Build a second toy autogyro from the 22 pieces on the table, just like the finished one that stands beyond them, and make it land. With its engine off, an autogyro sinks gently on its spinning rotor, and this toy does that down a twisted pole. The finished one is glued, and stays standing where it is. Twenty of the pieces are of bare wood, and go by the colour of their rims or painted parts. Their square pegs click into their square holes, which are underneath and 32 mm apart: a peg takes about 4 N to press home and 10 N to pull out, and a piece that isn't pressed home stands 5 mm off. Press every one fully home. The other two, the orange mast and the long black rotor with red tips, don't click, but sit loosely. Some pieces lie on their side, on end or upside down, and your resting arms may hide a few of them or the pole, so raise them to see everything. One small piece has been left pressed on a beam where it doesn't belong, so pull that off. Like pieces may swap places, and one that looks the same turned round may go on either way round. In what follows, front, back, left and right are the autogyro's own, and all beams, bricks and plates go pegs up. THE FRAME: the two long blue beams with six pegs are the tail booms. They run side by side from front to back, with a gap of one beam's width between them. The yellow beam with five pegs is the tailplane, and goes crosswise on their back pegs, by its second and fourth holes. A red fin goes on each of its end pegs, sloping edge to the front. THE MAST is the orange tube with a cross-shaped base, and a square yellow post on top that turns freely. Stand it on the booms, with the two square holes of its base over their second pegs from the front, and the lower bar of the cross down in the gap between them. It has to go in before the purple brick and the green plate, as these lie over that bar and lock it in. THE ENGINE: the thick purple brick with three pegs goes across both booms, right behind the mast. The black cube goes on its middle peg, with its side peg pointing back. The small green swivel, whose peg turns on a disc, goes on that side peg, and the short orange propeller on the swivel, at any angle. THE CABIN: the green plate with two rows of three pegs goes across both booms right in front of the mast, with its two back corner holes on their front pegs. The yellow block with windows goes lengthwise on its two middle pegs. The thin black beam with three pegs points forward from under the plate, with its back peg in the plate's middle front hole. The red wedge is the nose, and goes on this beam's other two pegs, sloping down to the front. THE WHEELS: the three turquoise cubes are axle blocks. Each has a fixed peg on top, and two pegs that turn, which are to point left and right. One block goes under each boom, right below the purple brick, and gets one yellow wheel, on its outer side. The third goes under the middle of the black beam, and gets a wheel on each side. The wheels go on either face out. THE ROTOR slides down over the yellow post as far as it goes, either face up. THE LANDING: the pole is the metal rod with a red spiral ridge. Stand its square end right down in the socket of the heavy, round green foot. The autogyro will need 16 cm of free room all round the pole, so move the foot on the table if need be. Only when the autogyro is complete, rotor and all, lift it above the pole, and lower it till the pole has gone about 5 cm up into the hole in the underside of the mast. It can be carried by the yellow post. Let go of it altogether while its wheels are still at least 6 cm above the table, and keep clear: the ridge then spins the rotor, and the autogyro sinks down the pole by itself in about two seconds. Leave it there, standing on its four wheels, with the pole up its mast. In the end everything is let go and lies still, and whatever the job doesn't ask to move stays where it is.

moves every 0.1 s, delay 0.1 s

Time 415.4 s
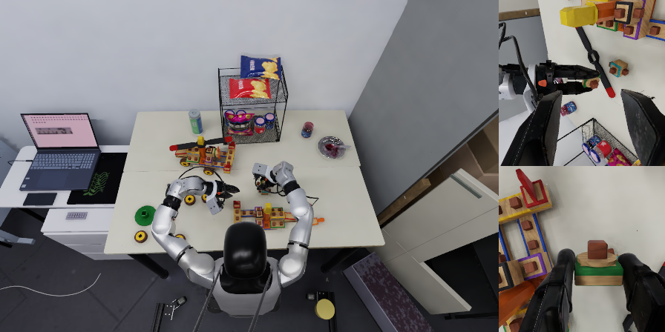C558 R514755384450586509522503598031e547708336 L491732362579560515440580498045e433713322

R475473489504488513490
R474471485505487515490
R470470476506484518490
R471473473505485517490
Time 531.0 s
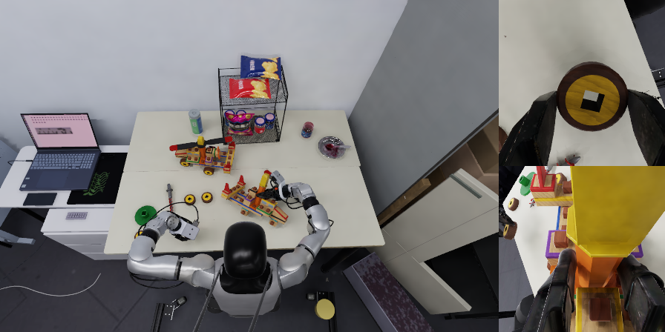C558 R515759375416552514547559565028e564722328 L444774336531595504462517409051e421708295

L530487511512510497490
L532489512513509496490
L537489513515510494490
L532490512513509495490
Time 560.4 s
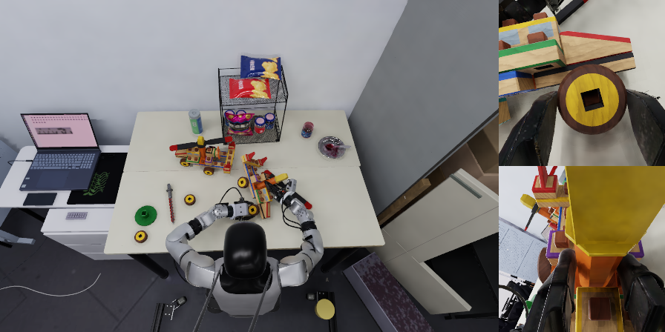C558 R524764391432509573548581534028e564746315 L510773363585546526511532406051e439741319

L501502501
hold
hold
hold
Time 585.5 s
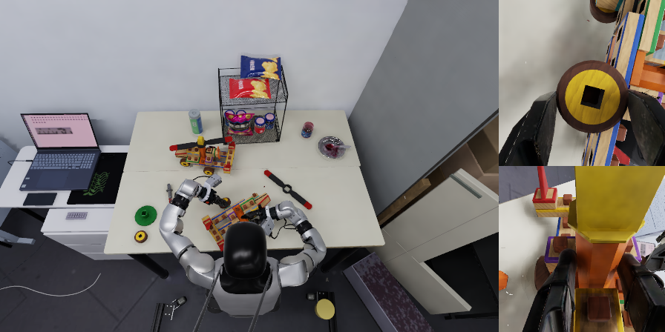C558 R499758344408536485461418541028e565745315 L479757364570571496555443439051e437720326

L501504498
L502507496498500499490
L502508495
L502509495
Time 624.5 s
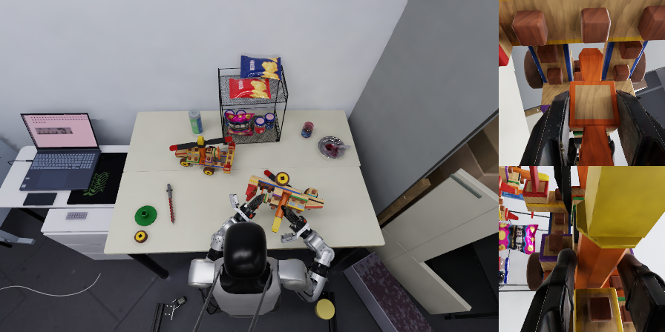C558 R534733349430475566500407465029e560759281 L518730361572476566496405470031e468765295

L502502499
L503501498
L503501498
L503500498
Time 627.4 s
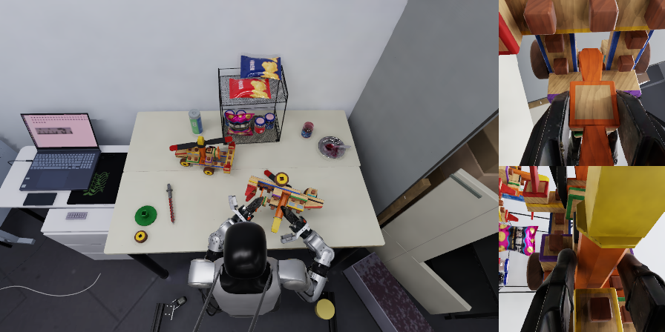C558 R534733349429475566500407464029e560759281 L517732358575479563497404471031e467765293

L485498500500497497490
L485498500500496497490
L486498501500496498490
L490498503500496498490
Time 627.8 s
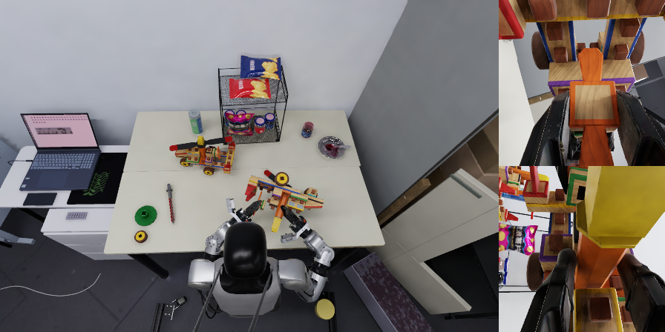C558 R534733349429475566500407464029e560759281 L515732355576478561497405470031e465766291

L495498505500496498490
L495498506499496498490
L493499507499495498490
L492499507499495498490e504500498
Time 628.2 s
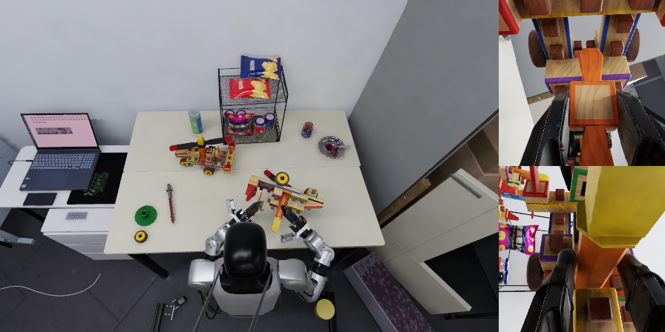C558 R534733349429475566500407465029e560759281 L515732354576478561496405470031e465766290

L491499508499495498490
L491498508500495499490
L491499508500495499490
L493499506500496499490
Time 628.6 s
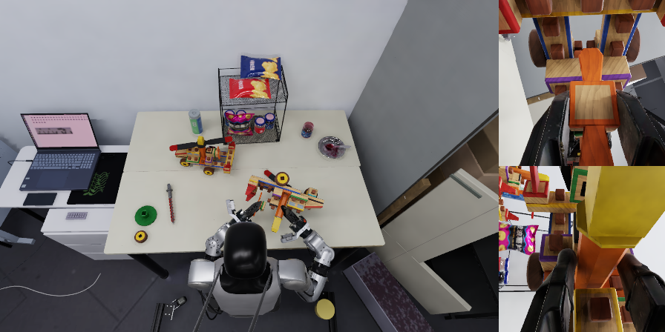C558 R534733349429475566500407465029e560759281 L515732354575477562496405470031e466766289

L496499504
L497500502
hold
hold
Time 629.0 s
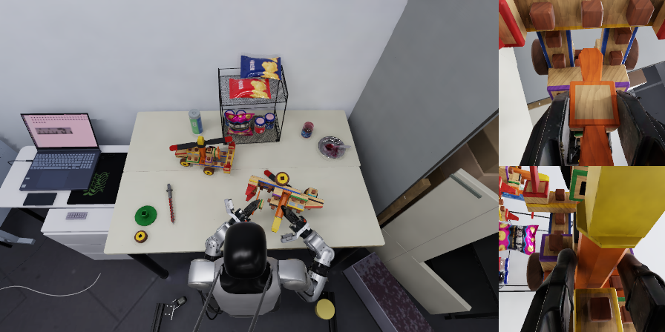C558 R534733349429475566500407465029e560759281 L513732355573477564496405470031e466766290

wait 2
L504499504
L506497508
L507498509
L506500508
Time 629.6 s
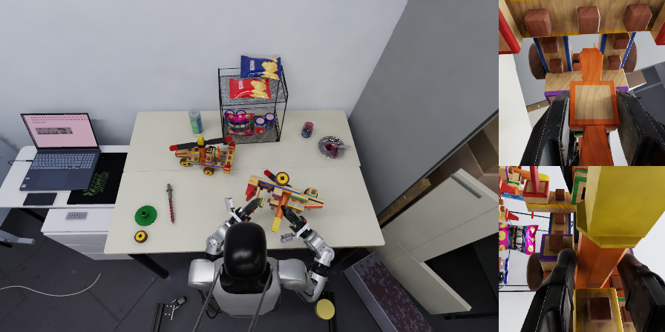C558 R534733349429475566500406465029e560759281 L514731357573476564496405469031e466766291

L506499507
L505499505
L505499505
L505499504500502500490
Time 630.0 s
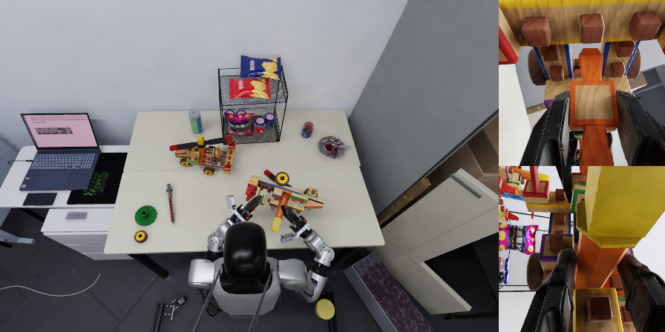C558 R534733349429475566500406465029e560759281 L515730359573477565497405469031e467765293

Re500500500 L504499503e499499506
L504500502
L505499500
L505499500
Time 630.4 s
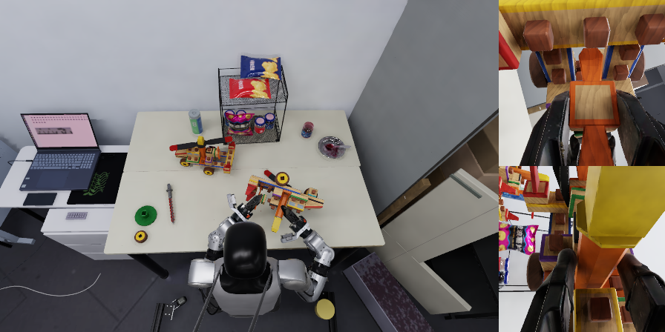C558 R534733349429475566500406465029e560759281 L516731360573477564497405469031e467765295

Re500500500 L504499500e501500502
L504499501
L504498500
L503499500
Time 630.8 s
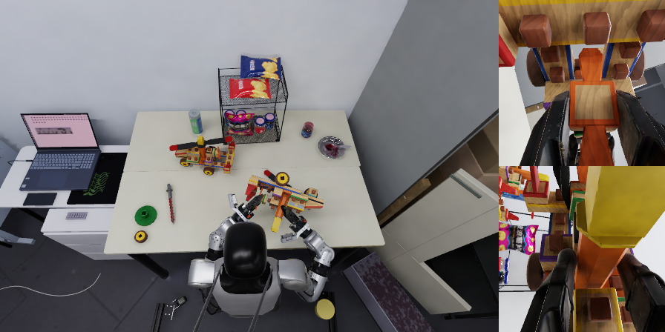C558 R534733349429475566500406465029e560759281 L517730360573477564496405470031e468765295

L502499500
L502499500
L502499500
hold
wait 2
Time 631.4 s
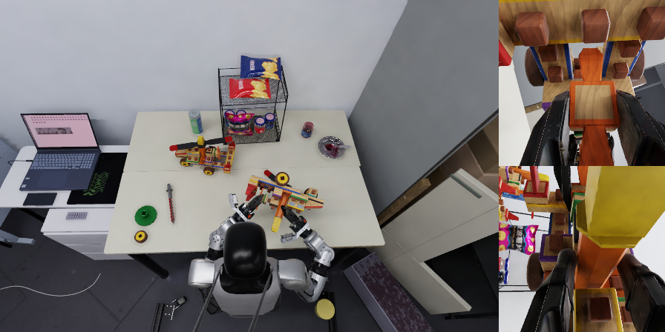C558 R534733349429475566500406465029e560759281 L517730360574476563496405469031e468765295

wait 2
L501500500
Re500500500 L501500500e499500501
L502500500
L502500500
L502500500
Re500500500 Le499500500
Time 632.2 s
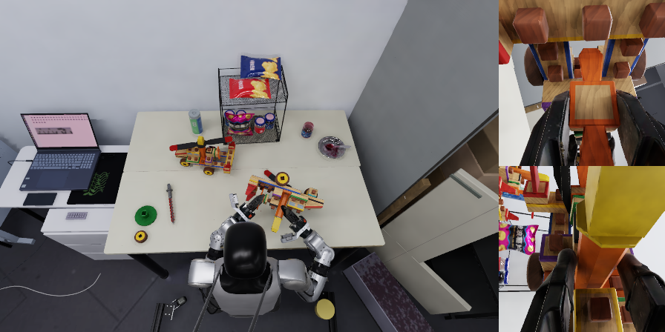C558 R534733349429475566500407465029e560759281 L518730360574477564496405470031e468765295

hold
hold
L501500500
hold
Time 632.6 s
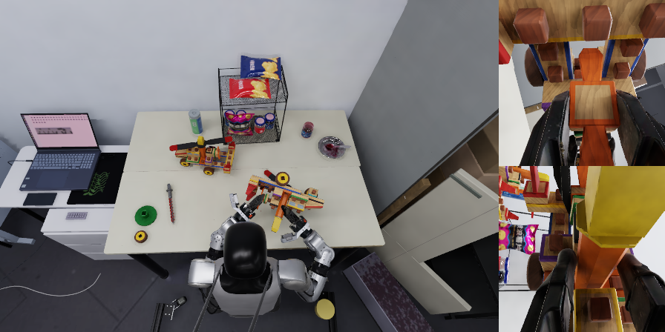C558 R534733349430475566500407465029e560759281 L518730360573477564496405470031e468765296

L501501500
L501502499
Re500500500 L501502499e499500499
L501502499
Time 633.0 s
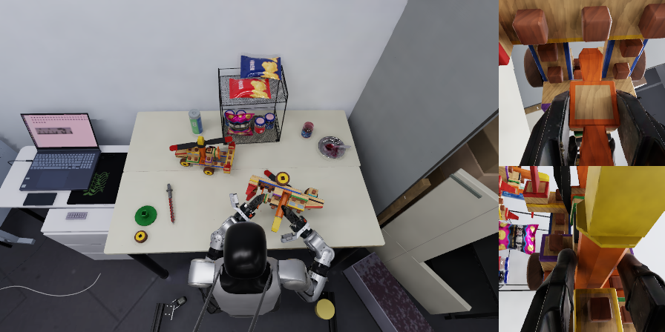C558 R534733349430475566500406465029e560759281 L518730361573476564496405469031e468765296

L500502498
L500501498
L500500498
L500499498
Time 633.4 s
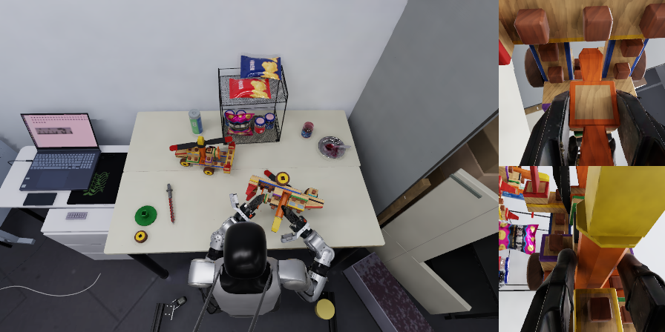C558 R534733349430475566500406465029e560759281 L518730361573476564496405469031e468765295

L501498498
L501498499
Re500500500 L501498499e500500501
L502499499
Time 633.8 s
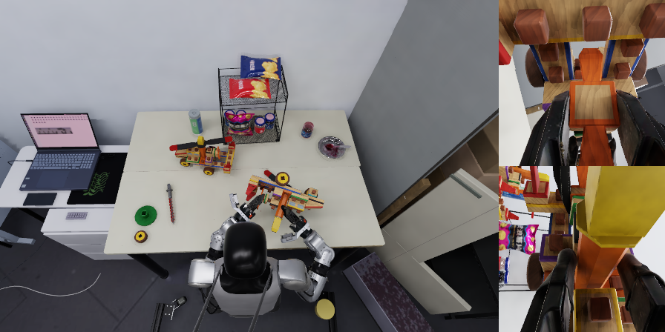C558 R534733349430475566500406465029e560759281 L518730360573477564497405470031e468765295

L503499498
L503499498
L503500498
L502500498
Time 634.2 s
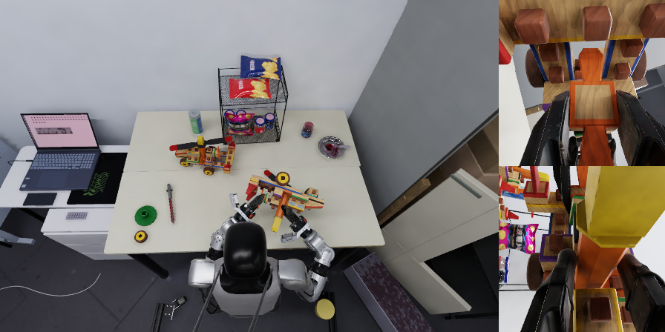C558 R534733350430475567500406465029e560759281 L518730361573477565497405470031e468765296

L502500498
L502500498
L502500498
L502500498
L502500498
L502500498
L502500498
L502500498
L502500499
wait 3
L500500500
L499500500
L497500501
L496500501
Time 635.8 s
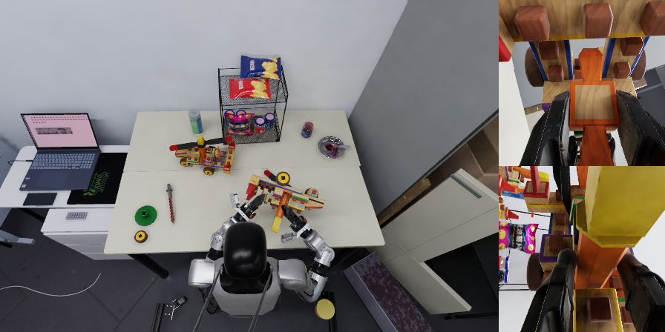C558 R534733350430475567500406465029e560759281 L519730360573476564496405470031e468765295

L494500502
L493499503
L492499504
L492499505e502500500
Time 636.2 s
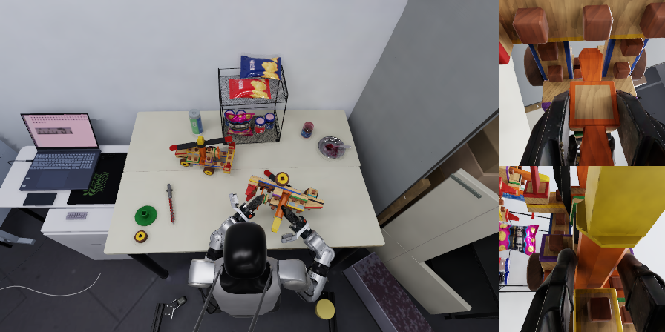C558 R534733349429475566500406465029e560759281 L518730360574477563496405469031e467765295

L488500500e501501494
L485502497499497499490
L483502496499496500490
L484500498500496499490
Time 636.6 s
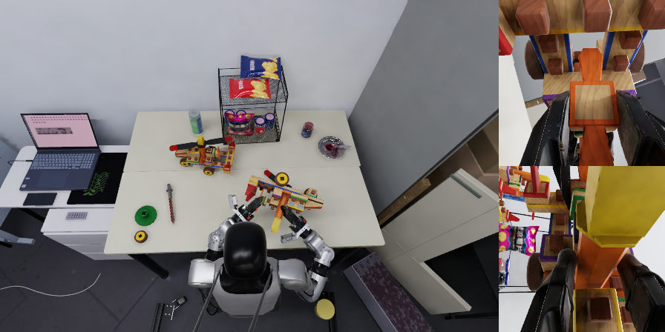C558 R534733349429475566500406465029e560759281 L517731358576477561496405470031e467765294

L485500499500496499490
L485500500499496499490
L486499501499496499490
L490499502499496499490
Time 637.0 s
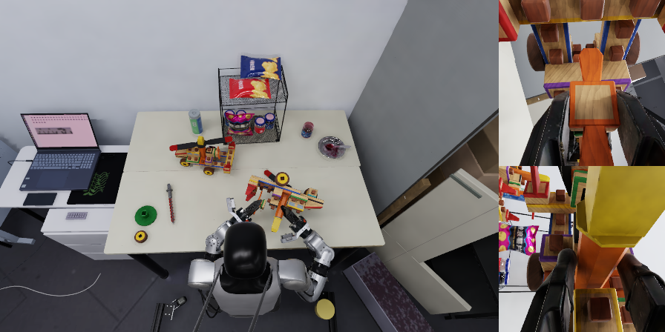C558 R534733349429475566500406465029e560759281 L515731355576477561496405469031e466766291

L494500503499496499490
L494500505499496499490
L493501506499495500490
L492500506499495500490e504500498
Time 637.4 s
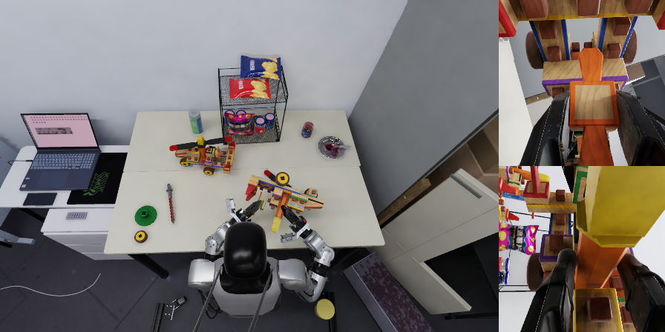C558 R534733349429475566500406465029e560759281 L515731354576477561496405469031e466766290

L492500507499495499490
L491500507500496499490
L490502508499495500490
L493502506499496500490
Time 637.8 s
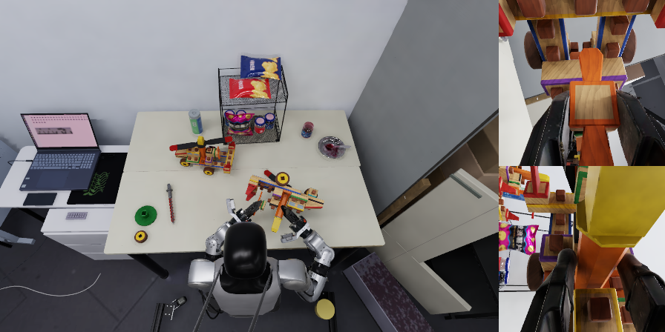C558 R534733349429475566500406465029e560759281 L515731354576476561496405469031e467766290

L496501504
L498500502
hold
hold
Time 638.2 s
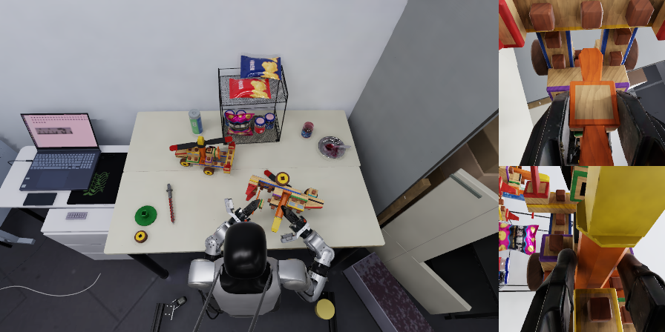C558 R534733349429475566500406465029e560759281 L514732356574477564497405470031e467766290

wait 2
L503498503
Re500500500 L503498503e499500505
L505498506
L506500507
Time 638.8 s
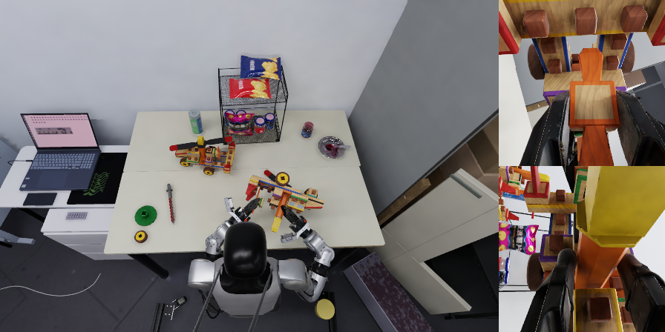C558 R534733349429475566500406465029e560759281 L514730357573476564496405469031e467766291

L507499506
Re500500500 L504501504e500499505
L504501504
L505500505
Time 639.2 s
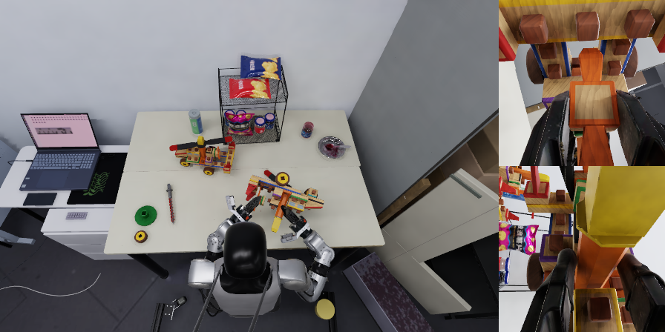C558 R534733349429475566500406465029e560759281 L515730358573477564497405469031e468766293

L505499504
Re500500500 L503500502e500499505
L504501501
L505501501
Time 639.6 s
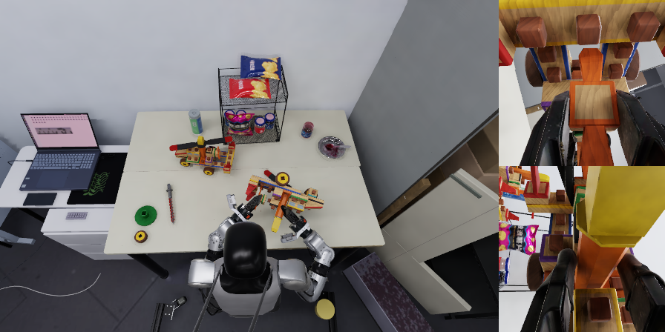C558 R534733349429475566500406465029e560759281 L516730359573477564496405469031e468765294

L505501501
L504500501
L503500501
L503500501
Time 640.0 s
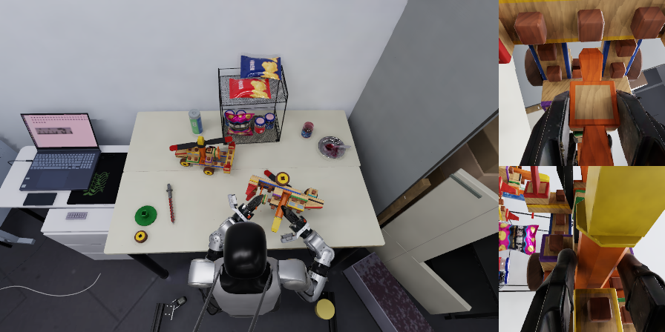C558 R534733349429475566500406465029e560759281 L517730360573477564497405470031e468765295

L502500500
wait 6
L501501500
L502501501
Re500500500 Le498500502
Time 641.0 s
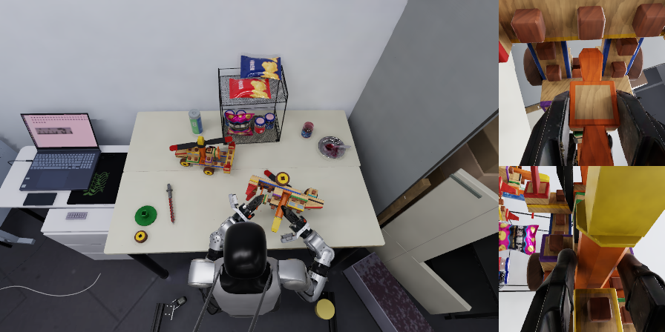C558 R534733349429475566500406465029e560759281 L517730360573477564497405470031e468765295

L501499500
L502500499
hold
L501500499
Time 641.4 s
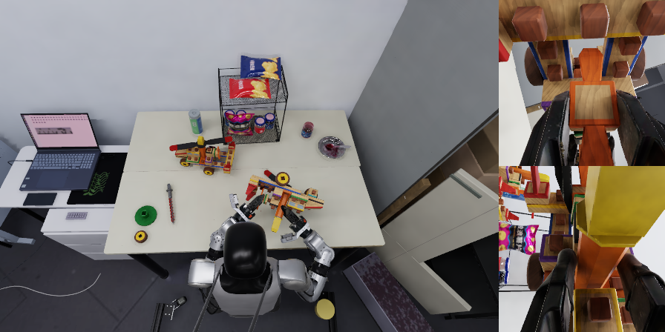C558 R534733349429475566500406465029e560759281 L518730360573477564497405470031e468765295

L501500499
L501500500
hold
Re500500500 Le499500501
L501499500
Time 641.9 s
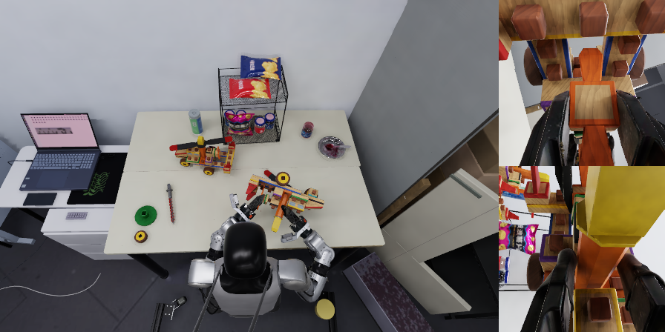C558 R534733349430475567500406465029e560759281 L518730360573477564497405470031e468765295

L501499499
L501499499
L500499498
Re500500500 L500499498e499500500
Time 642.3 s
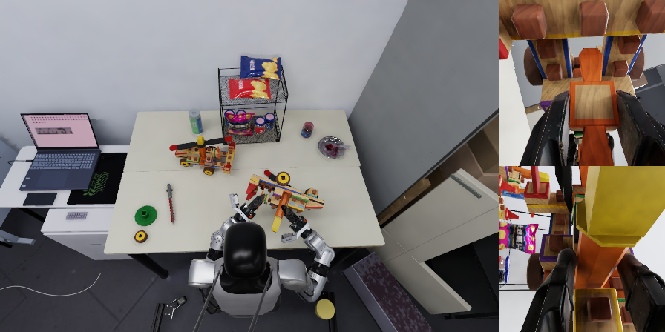C558 R534733350430475567500406465029e560759281 L518730360573477564497405470031e468765295

L500499497
L500500497
L500501498
L501501499
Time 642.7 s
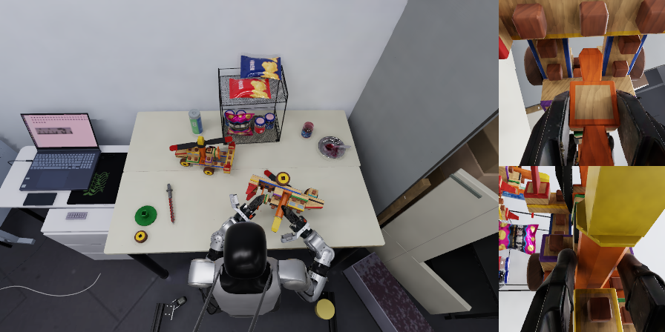C558 R534733349430475566500406465029e560759281 L518730360573477565497405470031e468765295

L501502500
Re500500500 Le499500501
L502501500
L503500500
